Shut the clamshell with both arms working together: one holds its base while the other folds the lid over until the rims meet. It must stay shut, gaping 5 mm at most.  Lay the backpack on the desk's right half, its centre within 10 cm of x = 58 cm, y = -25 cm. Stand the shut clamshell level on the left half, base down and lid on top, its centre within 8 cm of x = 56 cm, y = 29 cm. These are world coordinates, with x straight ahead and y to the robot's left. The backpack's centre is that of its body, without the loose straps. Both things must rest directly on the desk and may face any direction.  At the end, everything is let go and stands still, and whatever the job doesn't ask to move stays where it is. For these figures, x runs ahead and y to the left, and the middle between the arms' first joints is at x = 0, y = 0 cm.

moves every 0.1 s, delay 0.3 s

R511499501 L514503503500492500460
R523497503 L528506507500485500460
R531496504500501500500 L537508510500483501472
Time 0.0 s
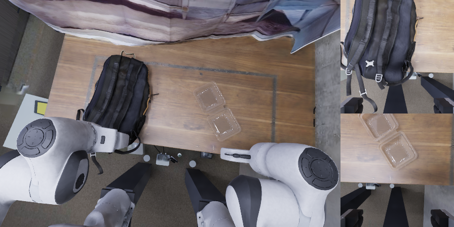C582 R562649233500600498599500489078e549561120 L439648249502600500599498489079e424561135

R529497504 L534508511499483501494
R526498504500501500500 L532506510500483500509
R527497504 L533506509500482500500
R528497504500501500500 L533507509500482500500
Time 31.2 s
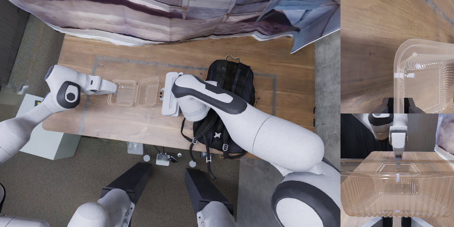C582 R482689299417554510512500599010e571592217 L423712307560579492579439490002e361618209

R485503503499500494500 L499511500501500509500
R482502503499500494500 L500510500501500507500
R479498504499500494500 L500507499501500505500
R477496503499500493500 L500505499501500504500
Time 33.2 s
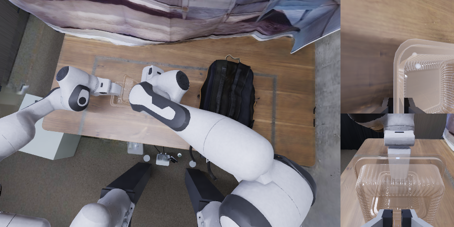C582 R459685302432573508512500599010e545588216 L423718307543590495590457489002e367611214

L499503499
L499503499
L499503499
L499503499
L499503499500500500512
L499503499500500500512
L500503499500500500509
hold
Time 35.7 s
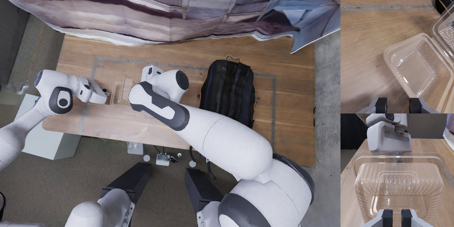C582 R458686303433573508512500599010e545588217 L414709308561579503559457432024e355624200

L498504500511514493500
L499505500510514494500e500511502
L500507501510513494500e502507505
L502506501510513494500
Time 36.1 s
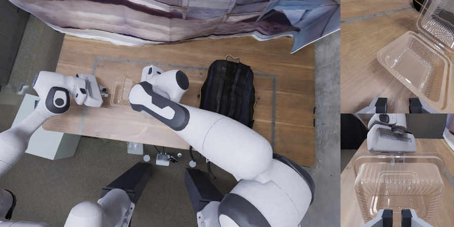C582 R458686303433573508512500599010e545588217 L412711308569573502540465415024e353632198

L502507500511514494500
L502508500511514493500
L502508500510513493500e504504509
L507509500510513494500e506498513
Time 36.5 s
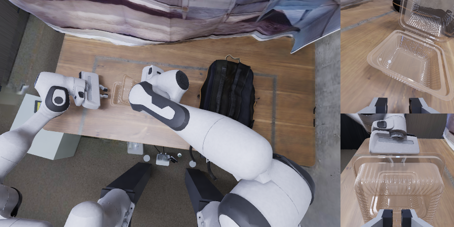C582 R458686303433573508512500599010e545588217 L412713308574567499519477404024e353637199

L511509501510514495500
L515509500508511495500
L513509499506508495500
L512504498504504498500e503492507
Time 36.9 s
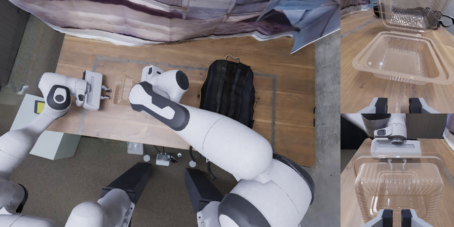C582 R458686303433573508512500599010e545588217 L414717308579561493497492400024e355641201

L512500499e503483509
R490500501499500496500 L509498500
R480501502499500493500 L504500499
R471503503499500491500 L499502499
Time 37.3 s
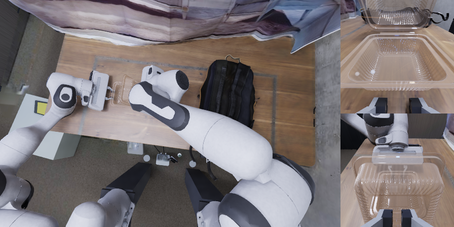C582 R458686303433573508512500599010e544588216 L420720307581557490487500401024e356643204

R472506503499500491500 L500500499
R477512505499500491500 L503499500e502493503
R476514506499501491500 L503499500e502492504
R477516504499501490500
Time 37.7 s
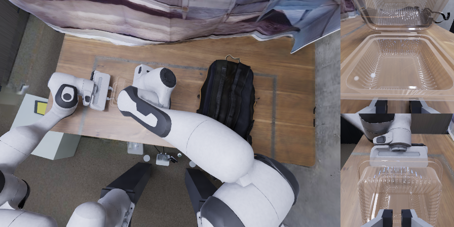C582 R450687303440580507512500599010e536590216 L421720307581558490487500401024e357640206

R481515504499500491500
R490509503499500495500
R494508504499500496500
R495509502500500496500 L501501500
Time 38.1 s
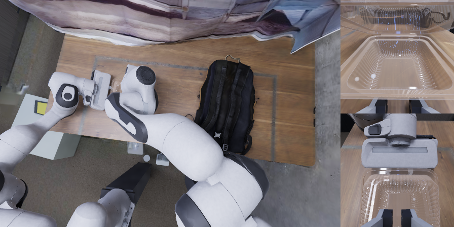C582 R440693304451587506512500599010e524596216 L422719307581558489487500401024e357638207

R491510501500500496500
R494506500
R499503503500500498500
R499504502499500498500
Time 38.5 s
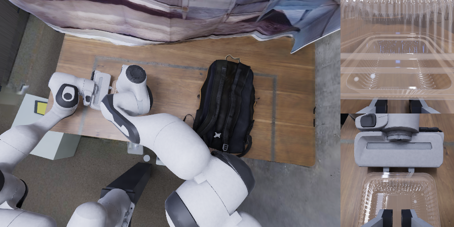C582 R436697305457590505512500599010e519600216 L422720307581558490487500401024e357638207

R496506501499500497500 L501500500
R496505500
R498503501
R498506501500500499500
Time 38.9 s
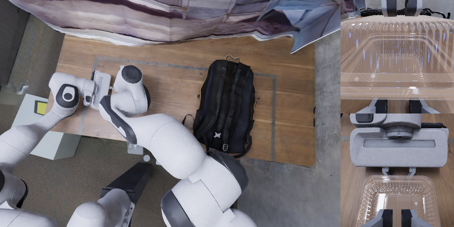C582 R435699305460592504512501599010e517602216 L422720307581557490487500401024e357638207

R498505501
R498505500
R499505499
R499505499
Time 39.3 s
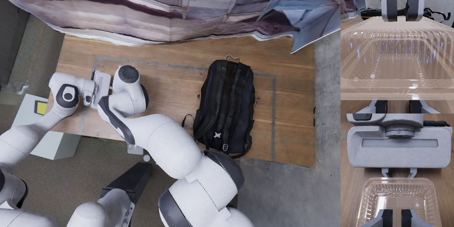C582 R434700306462593504512500599010e515604216 L422720307581558490488500401024e357638207

R499505499
R499505499
R499505499
R499505499
R504491499 L493494500
R509477498 L486489501
R519468497500501500540 L479484502500500500540
R525469495499500500540 L479486502500499500540
R517485495499500500540 L488492502500499500540
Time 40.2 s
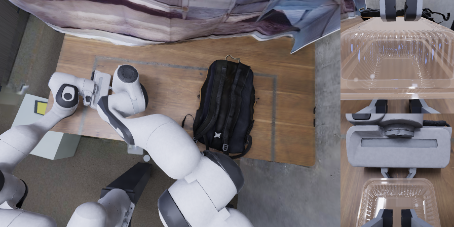C582 R434698306463593505512500599010e516603216 L421719307581557490487500401024e357638206

R516488496499500501532 L489492502500500500519
R518483496500500501519 L485487503500500500506
R527476495500500501505 L480482503
R527475494 L480482502
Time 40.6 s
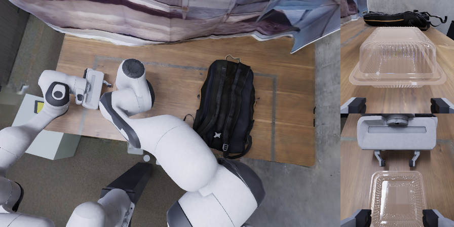C582 R442688305464593504513500599065e521592212 L415714308581557490488500401075e356635204

R522481494 L485486502
R517485496 L487489503
R514487496 L489491502
R508493497 L492494501
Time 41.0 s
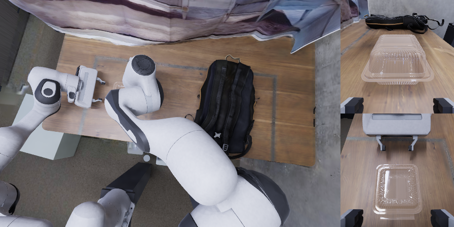C582 R452679304463593505513500599077e527585209 L409707309581557490488500401077e355632203

R507494497 L495498500
R507494497 L497500500
R508492497 L498501500e498507498
R507493497 L498501500e498507498
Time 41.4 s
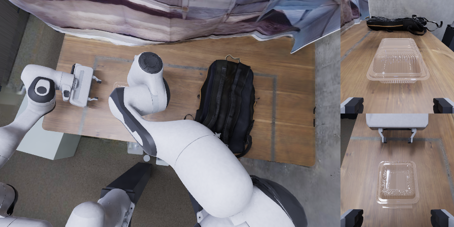C582 R457674303463593504513500599077e530580206 L406704309581557490488500401077e355631202

R505495498 L498501501
R505495498
R506494497
R505495497
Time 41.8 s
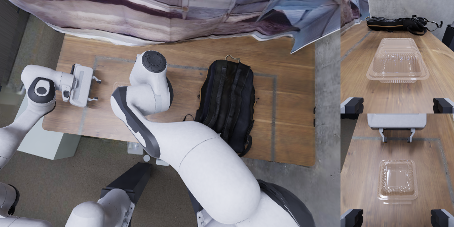C582 R460672303463593504513500599077e531579205 L405704309581557490488500401077e355632202

R503498498
hold
hold
hold
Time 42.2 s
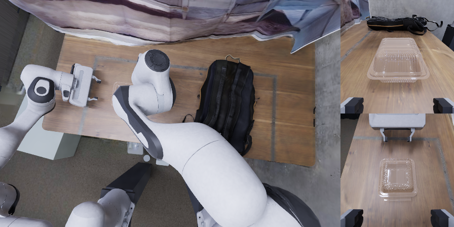C582 R462670303463593504513500599077e532577204 L405704309581557490488500401077e355632202

hold
hold
hold
hold
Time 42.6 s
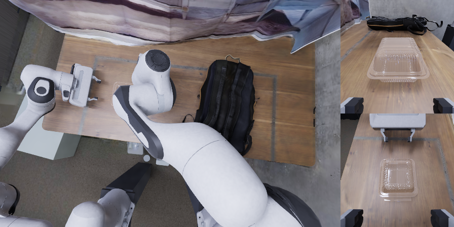C582 R462670302463593504513501599077e532577204 L405704309581557490488500401077e355632202

hold
hold
hold
hold
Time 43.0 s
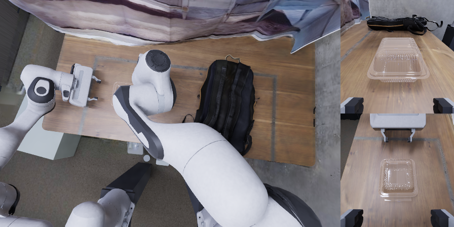C582 R462670302463593504513501599077e533577204 L405704309581557490488500401077e355632202

hold
hold
hold
hold
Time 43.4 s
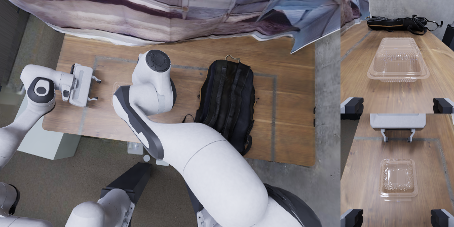C582 R462670302463593504513501599077e533577204 L405704309581557490488500401077e355632202

hold
hold
hold
hold
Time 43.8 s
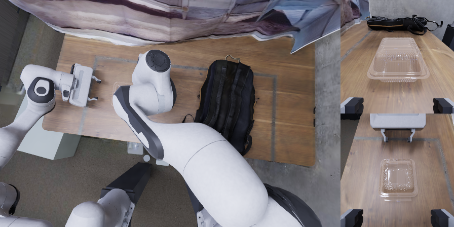C582 R462670302463593504513501599077e533577204 L405704309581557490488500401077e355632202

done
